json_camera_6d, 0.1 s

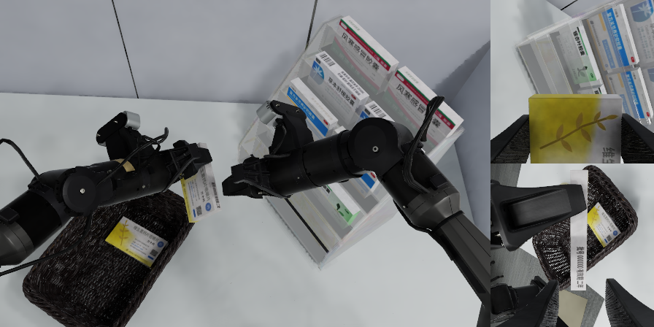R -9 34 649, -74 25 62, 66 7 75, 35. L -87 1 710, 57 -15 81, 72 -37 -58, 61. Camera 897, 4 -50 -86
{"right": {"position": [-0.009, 0.034, 0.649], "rotation": [-0.146, -0.966, 0.215, 0.656, 0.068, 0.752], "gripper": 0.035}, "left": {"position": [-0.087, 0.001, 0.710], "rotation": [-0.391, -0.915, 0.104, 0.722, -0.374, -0.582], "gripper": 0.061}}

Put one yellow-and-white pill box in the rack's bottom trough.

{"right": {"position": [-0.013, 0.039, 0.652], "rotation": [-0.143, -0.961, 0.237, 0.649, 0.090, 0.756], "gripper": 0.036}, "left": {"position": [-0.086, -0.008, 0.704], "rotation": [-0.398, -0.914, 0.081, 0.712, -0.363, -0.600], "gripper": 0.057}}
